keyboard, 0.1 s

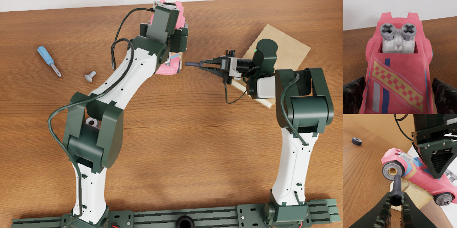R 90 784 439, -99 4 12, 8 -52 85, 18. L -26 744 525, 8 70 71, 99 1 -12, 90. Camera 886, -1 94 33, 100 1 0

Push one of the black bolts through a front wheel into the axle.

R> x14 L> r1 x13
